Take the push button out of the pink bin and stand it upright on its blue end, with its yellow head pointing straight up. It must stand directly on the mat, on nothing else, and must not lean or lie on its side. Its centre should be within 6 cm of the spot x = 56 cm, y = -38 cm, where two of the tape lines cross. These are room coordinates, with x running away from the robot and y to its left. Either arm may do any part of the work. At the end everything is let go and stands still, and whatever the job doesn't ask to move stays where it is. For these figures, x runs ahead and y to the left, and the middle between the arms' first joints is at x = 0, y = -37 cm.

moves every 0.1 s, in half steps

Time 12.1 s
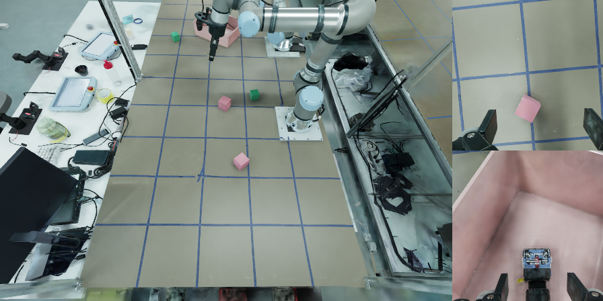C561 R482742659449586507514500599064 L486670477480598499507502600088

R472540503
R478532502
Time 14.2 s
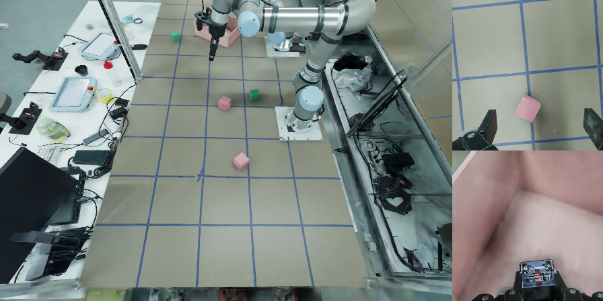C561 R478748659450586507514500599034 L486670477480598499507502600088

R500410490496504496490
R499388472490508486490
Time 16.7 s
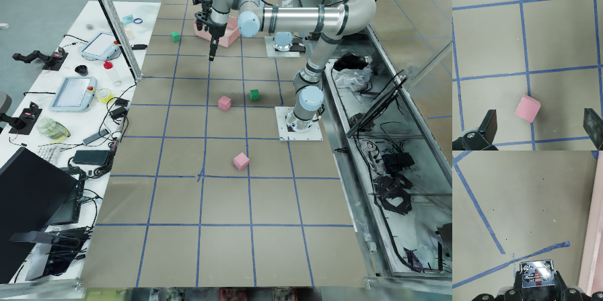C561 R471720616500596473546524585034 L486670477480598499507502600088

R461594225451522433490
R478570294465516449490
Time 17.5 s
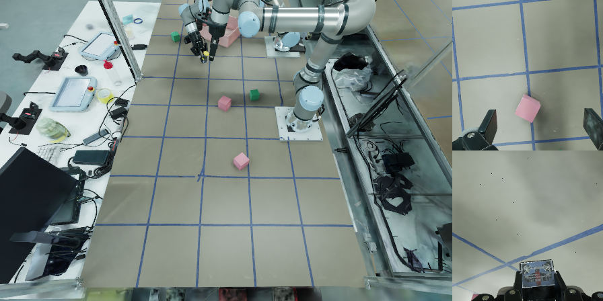C561 R469739559540574445571514570034 L486670477480598499507502600088

R544572293495516432490
R541562329497512442490
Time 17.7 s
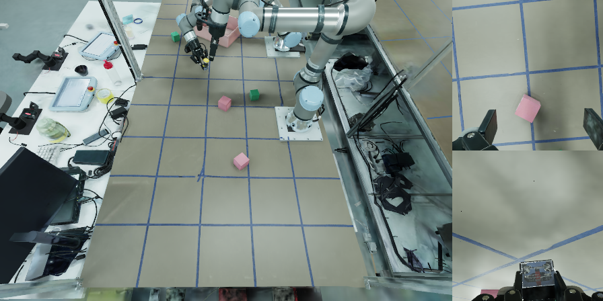C561 R471743546548567443574505567034 L486670477480598499507502600088

R532546377499508458490
R523528426500506474490
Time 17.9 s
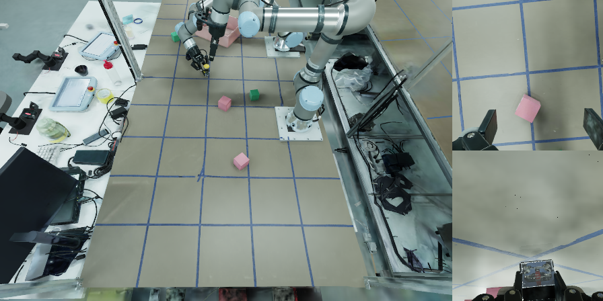C561 R473746538553561441576497565034 L486670477480598499507502600088

R513516460500502486490
R508508480500502492490
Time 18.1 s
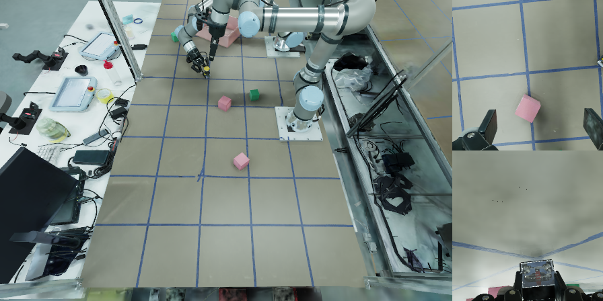C561 R474747535555559441576495565034 L486670477480598499507502600088

R504504490
R502504494
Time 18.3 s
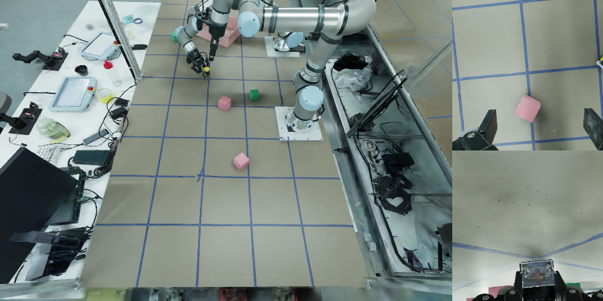C561 R474748535555559441576494565034 L486670477480598499507502600088

R502502496
R502502498
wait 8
R500502500
R500504500
R500506500
R500508500
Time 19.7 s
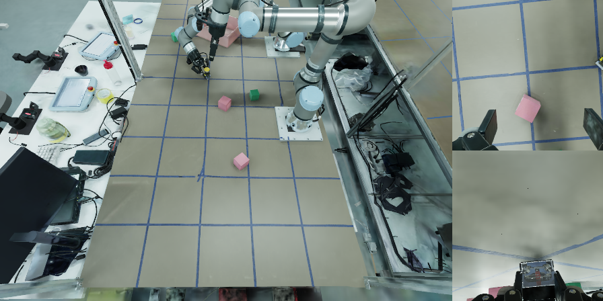C561 R474748534555558441576493565034 L486670477480598499507502600088

R500508500
R500508500
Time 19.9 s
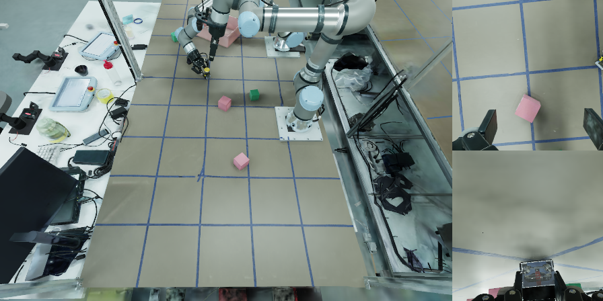C561 R474749534555558441576493565034 L486670477480598499507502600088

R500508500
R500508500
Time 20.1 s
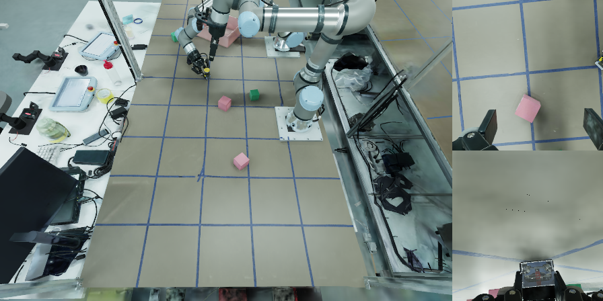C561 R475749534555558441576493565034 L486670477480598499507502600088

R500508500
R500508500
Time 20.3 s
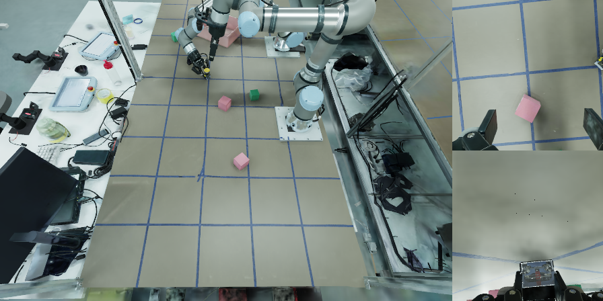C561 R475749534555558441576493565034 L486670477480598499507502600088

R500508500
R500500500
hold
R500498500
R500496502
R500494502
R500492504
R500492504
R500492504
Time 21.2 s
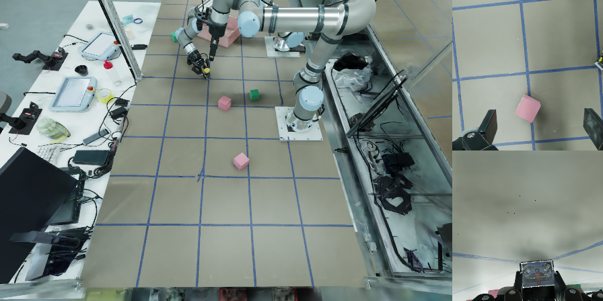C561 R475749534556558441576493565034 L486670477480598499507502600088

R498492502
R498492502
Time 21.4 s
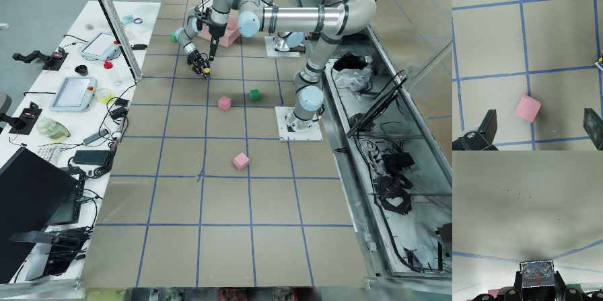C561 R475749534556558441576493565034 L486670477480598499507502600088

R498494502
R498494502500500500540
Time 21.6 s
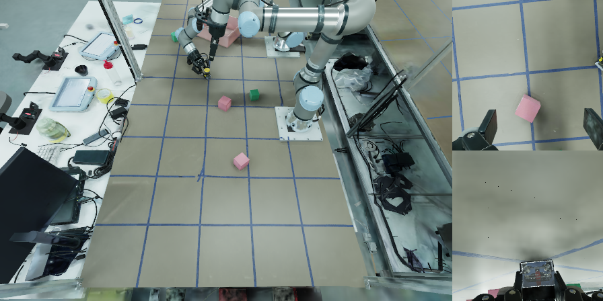C561 R475749534556558441576493565034 L486670477480598499507502600088

R498494502500500500540
R496494502500500500540
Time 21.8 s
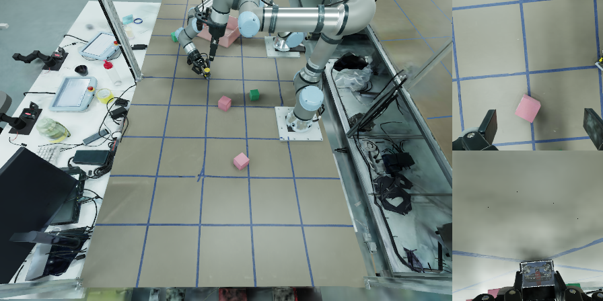C561 R475749534556558441576493565037 L486670477480598499507502600088

R496494502500500502540
R494492504500500502540
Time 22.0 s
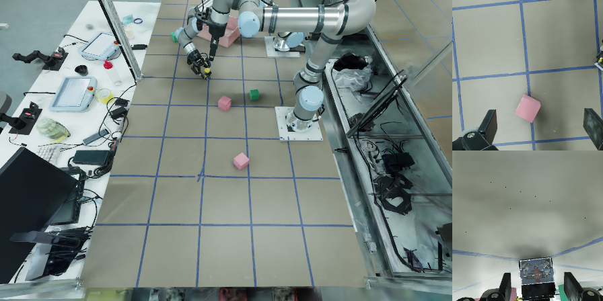C561 R475749534556558441576493565065 L486670477480598499507502600088

R492490506500500502529
R486476512500500502514
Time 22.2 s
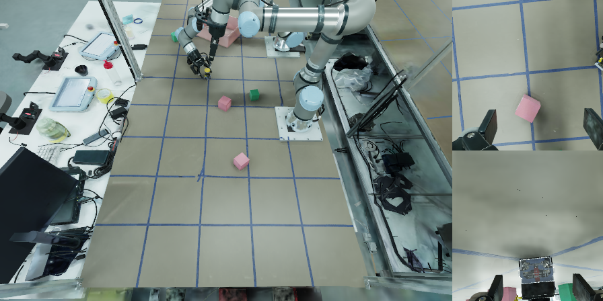C561 R475748534556558441576493565077 L486670477480598499507502600088

R480464518500500502514
R471444531500500500507
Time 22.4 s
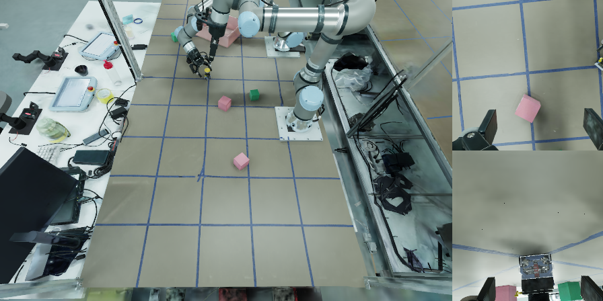C561 R474747535556558441576493565087 L486670477480598499507502600088

R463426539
R457416545
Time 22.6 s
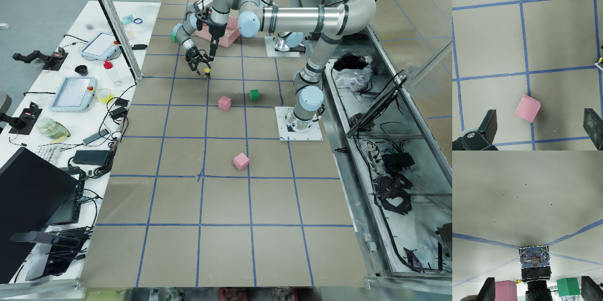C561 R472743537556558441576493565087 L486670477480598499507502600088

R455410547
R459418543
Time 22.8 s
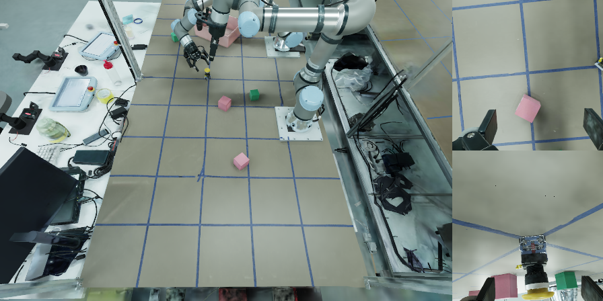C561 R470738540556558441576492565087 L486670477480598499507502600088

R463426539
R471442531
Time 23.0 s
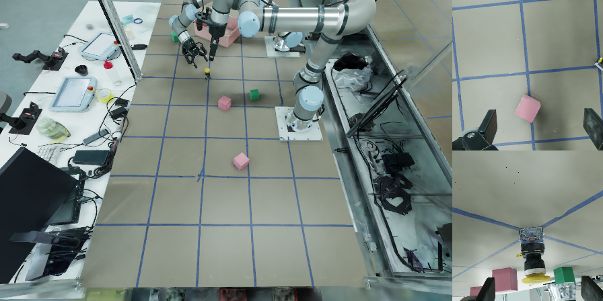C561 R467734542556558441576492565087 L486670477480598499507502600088

R478456522
R484470516
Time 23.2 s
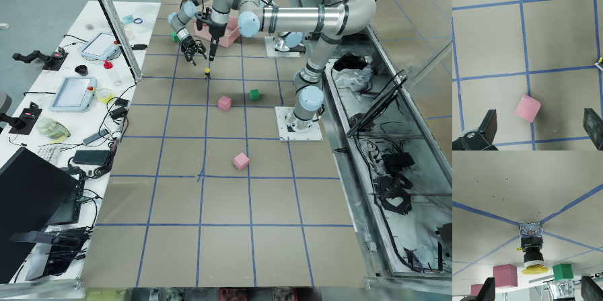C561 R466731544556558441576492565087 L486670477480598499507502600088

R490480510
R494488506
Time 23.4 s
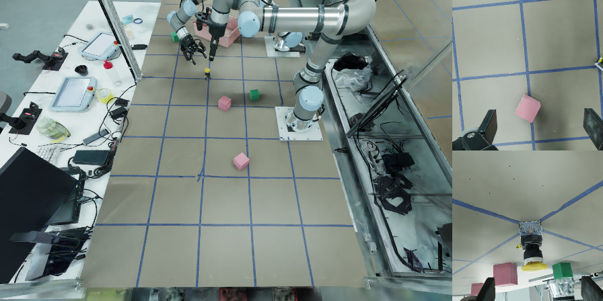C561 R466730544556558441576492565087 L486670477480598499507502600088

R496492504
R496494502
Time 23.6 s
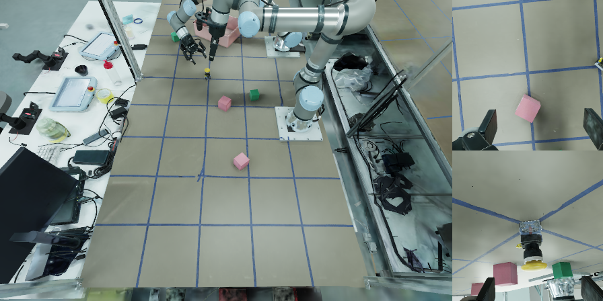C561 R466730544556558441576492565087 L486670477480598499507502600088

R496496502
R496496502
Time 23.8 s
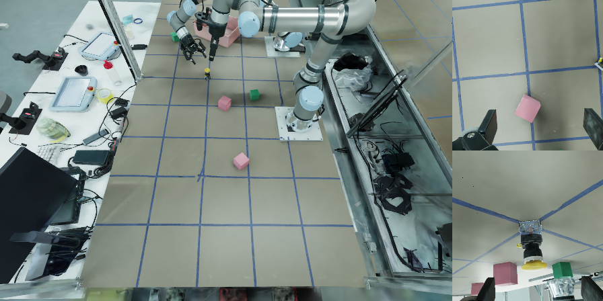C561 R465729544556558441576492565087 L486670477480598499507502600088

R496496502
R498496502
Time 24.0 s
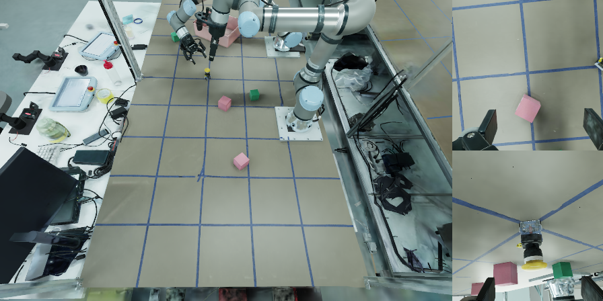C561 R465729544556558441576493565087 L486670477480598499507502600088

R498496502
hold
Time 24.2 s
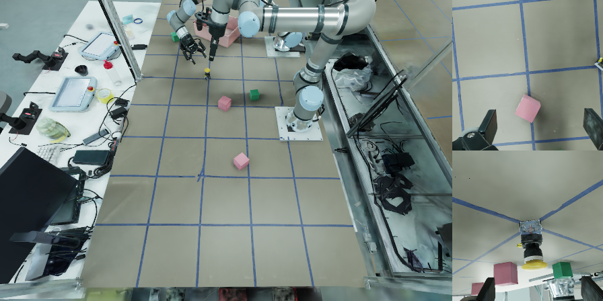C561 R465729545556558441576493565087 L486670477480598499507502600088

hold
hold
